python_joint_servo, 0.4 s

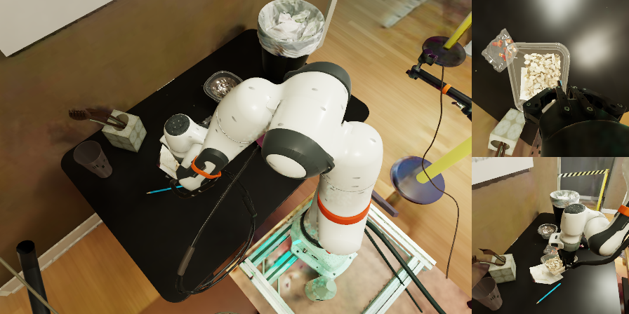R joints 38 13 -15 -144 -3 159 -29, 444 178 132, 6 -6 -100, -81 58 -8, 16. Camera -17 362 1152, 35 -30 -89, -64 -77 0
arm.servo_j([0.662, 0.223, -0.254, -2.505, -0.045, 2.767, -0.507])
arm.gripper.move(0.016)

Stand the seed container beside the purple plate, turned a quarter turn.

arm.servo_j([0.740, 0.132, -0.508, -2.641, -0.229, 2.768, 0.160])
arm.gripper.move(0.000)
